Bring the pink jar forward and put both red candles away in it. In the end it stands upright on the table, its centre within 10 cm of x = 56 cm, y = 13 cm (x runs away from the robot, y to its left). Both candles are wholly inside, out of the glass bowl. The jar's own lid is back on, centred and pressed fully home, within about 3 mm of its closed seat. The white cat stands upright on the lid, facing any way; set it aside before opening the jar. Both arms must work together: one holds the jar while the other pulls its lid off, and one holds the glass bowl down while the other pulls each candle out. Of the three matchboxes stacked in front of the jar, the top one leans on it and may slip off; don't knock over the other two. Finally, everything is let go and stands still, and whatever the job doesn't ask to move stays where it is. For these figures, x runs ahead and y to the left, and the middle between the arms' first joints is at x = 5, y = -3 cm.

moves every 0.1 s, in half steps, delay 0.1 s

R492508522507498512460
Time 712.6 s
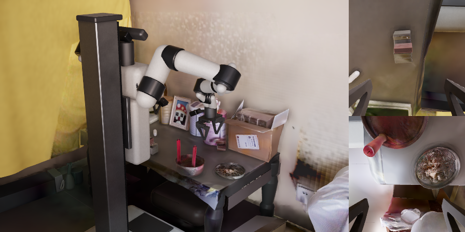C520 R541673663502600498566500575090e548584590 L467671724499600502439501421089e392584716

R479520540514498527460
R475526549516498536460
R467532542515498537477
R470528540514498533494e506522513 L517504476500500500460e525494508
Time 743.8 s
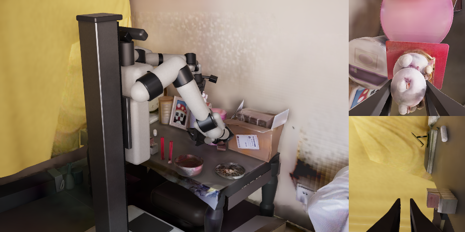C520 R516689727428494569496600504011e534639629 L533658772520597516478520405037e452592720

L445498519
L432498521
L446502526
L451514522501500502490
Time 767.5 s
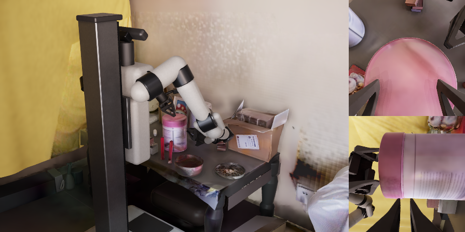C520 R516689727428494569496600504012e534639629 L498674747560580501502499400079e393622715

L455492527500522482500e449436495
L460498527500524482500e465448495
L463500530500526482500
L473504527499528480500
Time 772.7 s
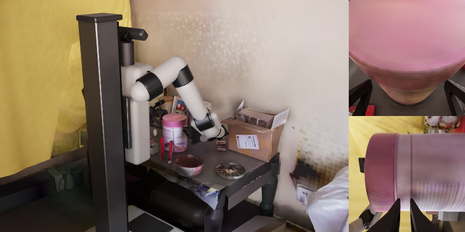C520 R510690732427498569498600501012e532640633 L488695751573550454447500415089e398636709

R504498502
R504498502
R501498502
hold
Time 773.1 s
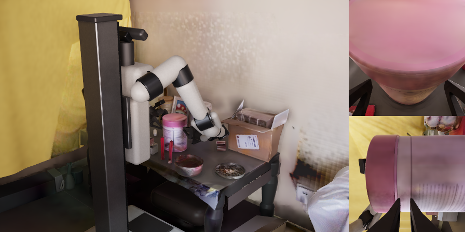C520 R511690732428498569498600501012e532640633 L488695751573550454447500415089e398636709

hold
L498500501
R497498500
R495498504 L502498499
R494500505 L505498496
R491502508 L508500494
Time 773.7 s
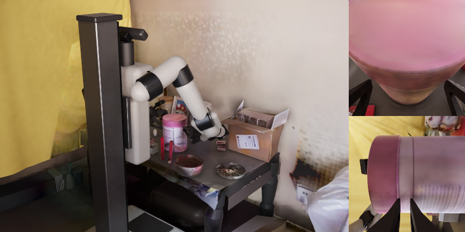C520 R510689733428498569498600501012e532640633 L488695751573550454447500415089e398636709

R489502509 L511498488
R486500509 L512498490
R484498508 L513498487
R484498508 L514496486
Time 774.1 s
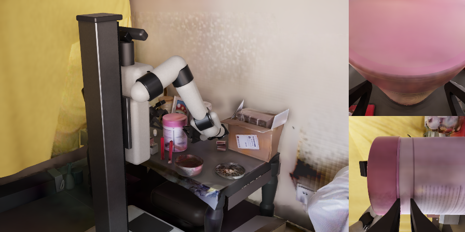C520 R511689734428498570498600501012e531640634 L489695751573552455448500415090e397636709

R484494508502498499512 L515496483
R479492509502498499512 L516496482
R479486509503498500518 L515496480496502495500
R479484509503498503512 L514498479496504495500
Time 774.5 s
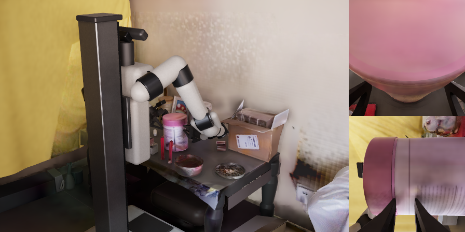C520 R511689735429501570501600500024e531640634 L489695752573552457449501414091e397635709

R479488506503498503508 L514498479497504497500
R478488505504496505505 L514498479497504497500
R477488506504496505505 L514498479496506495500
R478488508504496505505 L511498478496506495500
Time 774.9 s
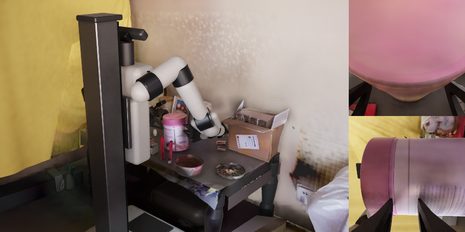C520 R511689735429502571501600499030e532640633 L489695752574552457449501414091e397635709

R477486506504496505500 L512498480496504495500
R477486506505496503500 L512498480497504497500
R477486506505496503500 L512498480497506497500
R478486508505496503500 L512498480497506497500
R477486506505496503500 L512496480496504495500
R477486506505496503500 L512496480496504495500
R477486506505496503500 L512498480497506497500
R478486508505496503500 L512498480497504497500
R478486508505496503500 L512498480497504497500
R477484506505496503500 L515498477497506497500
R477484506504496505500 L517498473496506495500
R478482508504496505500 L520496474496504495500
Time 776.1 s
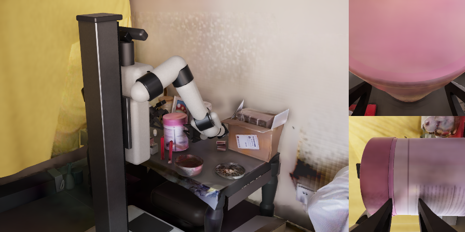C520 R511690735429502571501600499031e532640633 L489695752574552457449501414091e397636709

R478482508504496505518 L520498474496504495500
R476482509505496503518 L519498472496506495500
R475482507505496503513 L517498473496506495500
R475484507504496505500 L515496475496506495500
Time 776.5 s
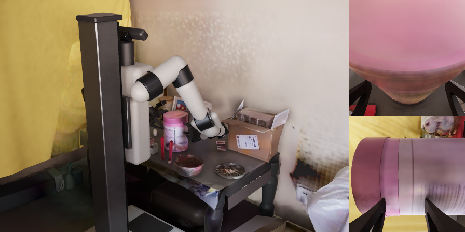C520 R511689734429502571501600499048e532640633 L490695752574553458450501414091e397636709

R476486509504496505500 L515496475496506495500
R476486509504496505500 L515496475496506495500
R475486507504496505500 L515496475496506495500
R475486507504496505500 L515496475496506495500
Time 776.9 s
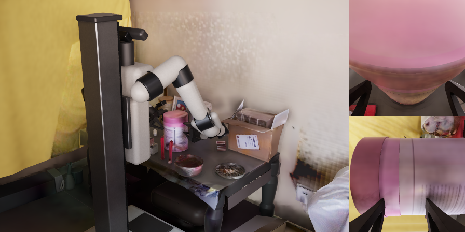C520 R511689734429502571502600499049e532640633 L490695752574553458450501414091e397636709

R475486507504496505500 L515496475496506495500
R475484507504496505500 L515496475496506495500
R476484509504496505500 L515496475496506495500
R476484509504496505500 L515496475496506495500
R475484507504496505500 L515496475496506495500
R475486507504496505500 L515496475496506495500
R475484507504496505500 L515496475496506495500
R476484509505496503500 L515496475496506495500
R475484507505496503500 L515496475496506495500
R475484507504496505500 L515496475496506495500
R475484507504496505500 L515496475496506495500
R476484509505496506500 L515496475496506495500
R476484509505496506500 L515496475496506495500
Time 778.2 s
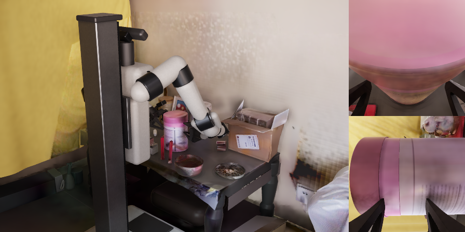C520 R511689735429502571502600498049e532640633 L490695752574553458450501414091e397636709

R475486507505496503500 L515496475496506495500
R475486507505496503500 L515496475496506495500
R475484507505496503500 L515496475496506495500
R475484507505496503500 L515496475496506495500
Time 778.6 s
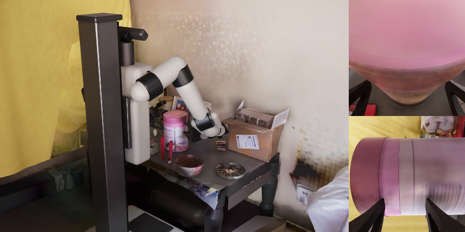C520 R511689734429502571501600499049e532640633 L490695751574553458450501414091e397636709

R475484507505496503500 L515496475496506495500
R475486507504496505500 L515496475496506495500
R475486507504496505500 L515496475496506495500
R480490504504496505500 L509496482496506495500
R486492499504496505500 L501496489496506495500
R491496495504496505500 L493496495496506495500
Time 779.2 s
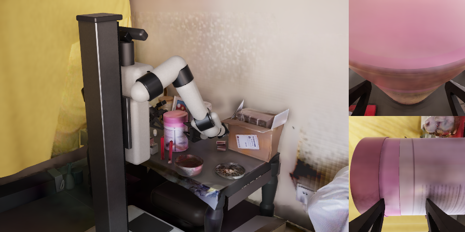C520 R511689734429502571501600499049e532640633 L490695751574552458450501414091e397636709

R495500491504496502500 L487496503496506498500
R509500480 L485496507
R522500470 L484492513
R520502474 L493488511
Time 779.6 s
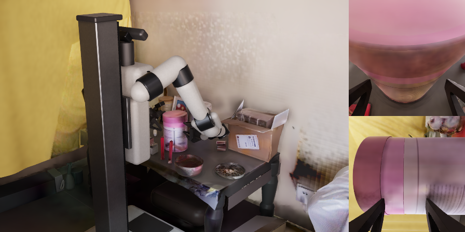C520 R512688732428498570499600502049e532640632 L487697751573551454447499415091e398636709

R510492484493500495500 L498488510
R501476492491500492500 L499490506
R499474493490498490500 L499490506
R500490487488498492500 L499488506
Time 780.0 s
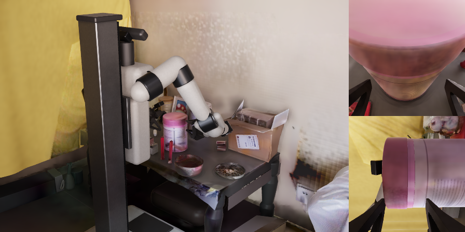C520 R514684731429503570503600499049e535639627 L487697751573551454447499415091e397636709

R501500489492498493500 L499488506
R496496495 L501490504
R492498499496498498500 L501494504
R490496500495500497500 L501496502
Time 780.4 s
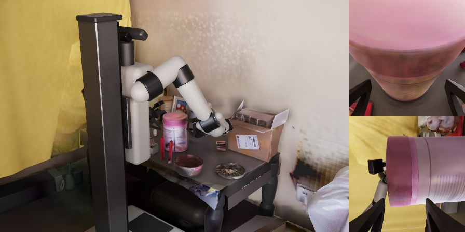C520 R515683730429509570506600494049e536638625 L487696751573550454447499415091e398636709

R490496500495498497500
R491496502
R493498503496500495500
R494498502
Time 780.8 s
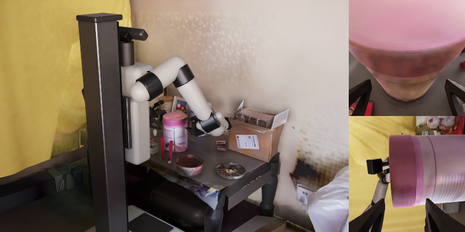C520 R513681730428512569508599491049e536638625 L487695752573550454447500415091e398636709

R497498500
R500504497
R500506497
R500504497
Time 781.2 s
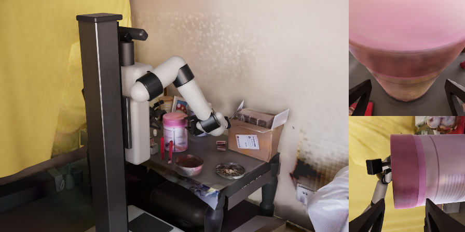C520 R513681731429513569509599491049e537638625 L487695752573550454447500415091e398636709

R499504498
hold
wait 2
R493500508 L504500502
R490500516 L508500501
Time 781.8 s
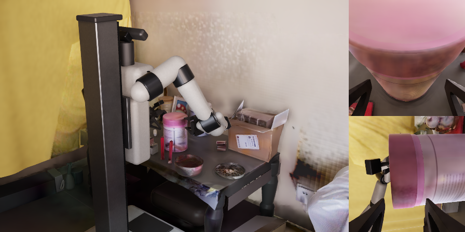C520 R513681731429513569510599491049e536638625 L487695752573550454447500415091e398636709

R488498520 L510500500
R491500515 L508500501
R493500511 L503502500
R495502509
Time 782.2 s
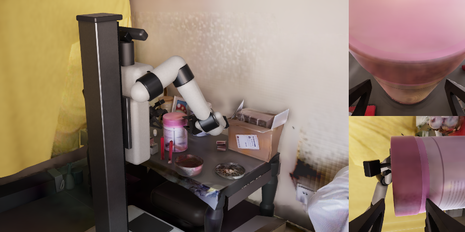C520 R511681733429513569509599491049e535638627 L488694752574549454447500415091e398636709

R492502509 L500504500
R493502508 L500504500
R497506505500500500491 L500504500
R498512501500500500491
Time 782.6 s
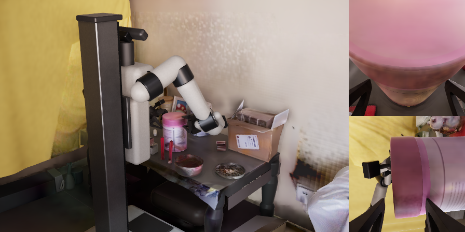C520 R510681735429513569509599491047e535638628 L488694752574549454447500415091e398636709

R498508501499498498492
hold
hold
hold
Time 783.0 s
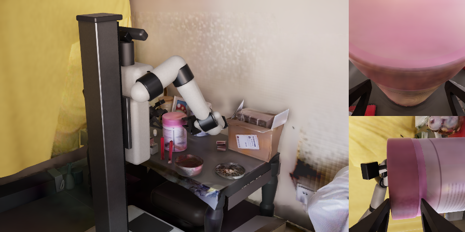C520 R510681735429513569509599491037e535638629 L488695752574550454447500415091e399636709

R499504498
hold
R499502498500500500464
R499502498500500500464
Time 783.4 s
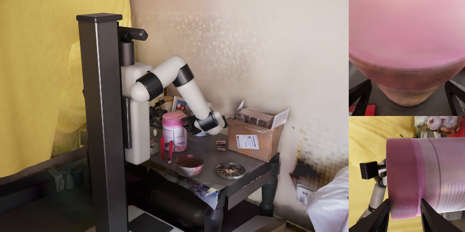C520 R510682735429513569509599491035e535638629 L488695752573550454447500415091e399636710

R500502500500500500469
R500502500500500500469
R500502500500500500469
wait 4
R502496499 L503500497
R502492499 L506500495
R500482500 L506500495
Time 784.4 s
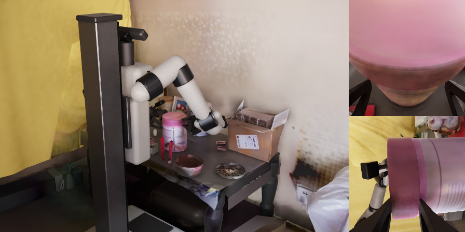C520 R510682735428513569509599491033e535638629 L488695752573550454447499415091e399636710

R500474500 L504498499
R500468500 L504498499
R500466500 L504498499
R498468501 L503498500
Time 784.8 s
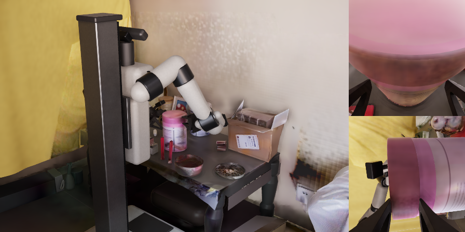C520 R510678735429514569510599490033e536638628 L488695752573550454447499415091e399636709

R498470501
R498474501
R498480501
R500482503
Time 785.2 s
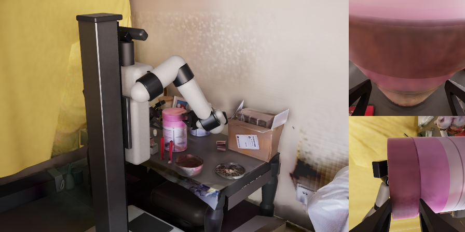C520 R509675735428514568510599490033e537637627 L489695752573550454447499415091e399636709

R501482504
R500480503
R500478503
R503478503
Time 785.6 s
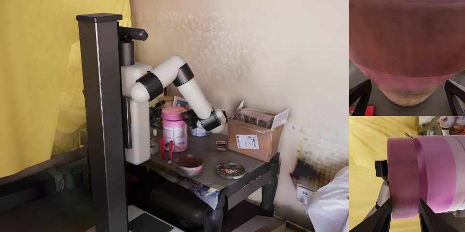C520 R509673735428514568510599490033e537637626 L489695752573550454447499415091e399636709

R503482503
R503488503
R501492504
R501492504
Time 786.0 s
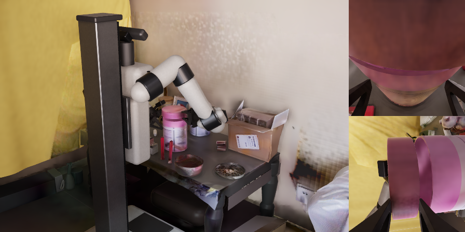C520 R509671735428514568510599490032e537636626 L489695752573550454447499415091e399636709

R500490503
R501490502
R501492502
R501496502
hold
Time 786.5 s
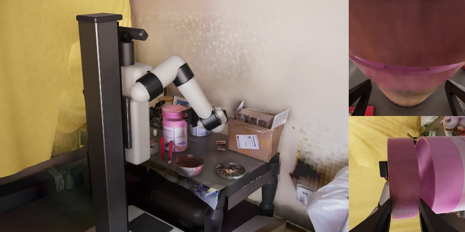C520 R509671735428513568509599491032e538636625 L489695752573550454447499415091e399636710

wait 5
R517484483 L485486523
R536468465 L470472545501500502500
R534474469 L473476543
R539480466 L471476518509502511500
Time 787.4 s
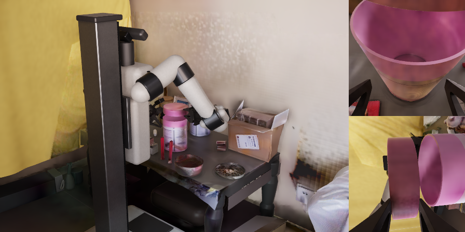C520 R513667731428513569509599491032e540634622 L487692756573551454447501415091e399635711

R539478456 L465478492511506520500
R535482464 L467486494508502516500
R541488462 L465494485507502518500
R538486451 L464498472508502522500
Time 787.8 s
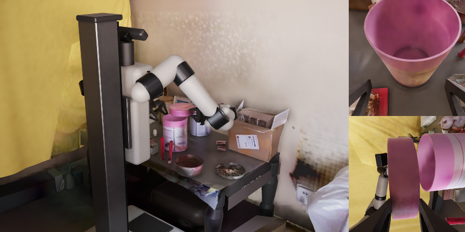C520 R520664724429515569510599490032e544630615 L482686758567561457444504417091e393627713

R536490455 L470494476508504519500
R542496453 L466492481511502520500
R538494446 L463492473510502522500
R536496453 L469492474508504519500
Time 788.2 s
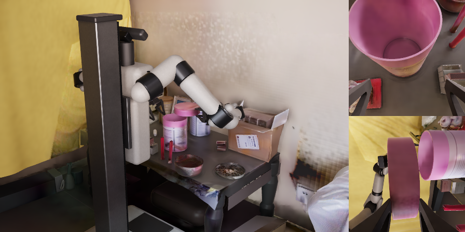C520 R527661716428513569510599491032e546626609 L478682753558572461441504419091e386617713

R539504450 L465494479510504522500
R536500445 L462490472513504526500
R535502451 L467486475512504521500
R536504450 L468490480513502523500
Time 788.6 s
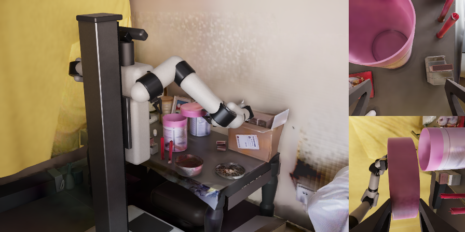C520 R535659706429513569510599491032e548622603 L473679748546582466437503422091e382605714

R537502444 L472492471515502524500
R535504451 L480490470512504518500
R519506472 L482494471515500521460
R501506489 L484500461517500525460
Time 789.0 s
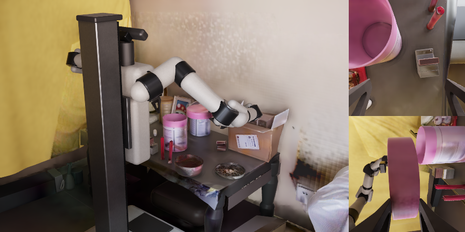C520 R542658698429513569510599491032e549619598 L469676742534590474436502423083e381595714

R498508494 L502502442516502523469
R499506496 L508508447515498521490
R499504496 L520514435512498518500e515550506
R499504496 L523520427510498518500e534540511
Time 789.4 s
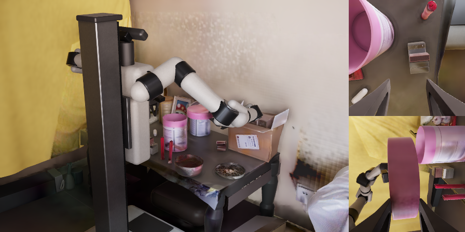C520 R542658698429513569510599491032e549619598 L469677733519597487436502423044e382596714

R500504497 L530508442509498514500
L538494458514500511500
L532506451514498514500
Re503488500 L528512439509498514500
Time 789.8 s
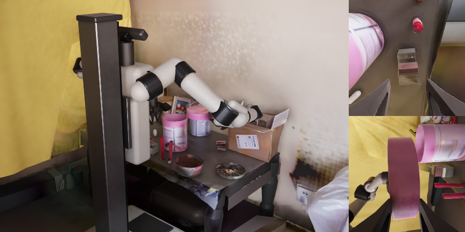C520 R542659697428513568510599491032e549620598 L474681720507600495436501423044e389604716

Re503488500 L521504472506498508500e549504516
L520508484e540496514
R504494505 L516514495505496503500
R503496503 L515518483
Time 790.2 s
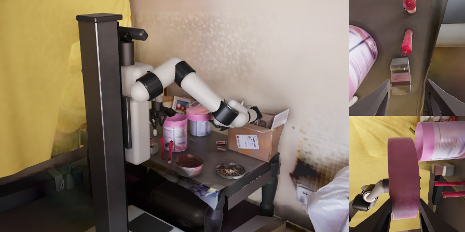C520 R541660697428513568508599490032e549619598 L479683713503600499436501423044e399608719

L511514486
L508512494
L503514495
L502512496
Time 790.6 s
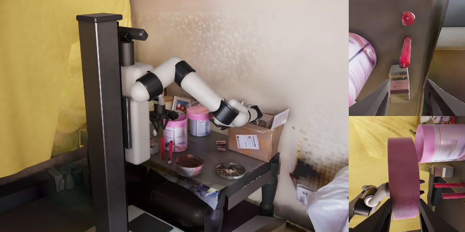C520 R542659697428513569509599491032e549619598 L482685710502600499436501423044e403610720

L500510497e517494505
L499512496503498503500e519492505
L500510497
L502508496
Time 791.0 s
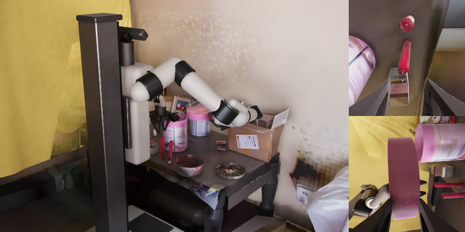C520 R542660697428513568509599491032e549618598 L483686708502600500436501423044e406610720

L497506500
L494506502
L494506505
L494506505
